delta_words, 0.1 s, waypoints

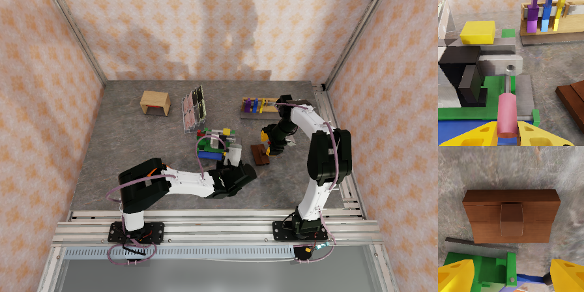R 208 866 494, -36 93 -8, 21 -1 -98, 59. L 55 832 432, 8 39 92, 99 4 -10, 14. Camera 953, 1 87 49, 100 -1 0

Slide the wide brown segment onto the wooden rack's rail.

R right 0 tipaway 0 close 1 L right 4 up 7 away 5 tipaway 1 tipright 1 close 2
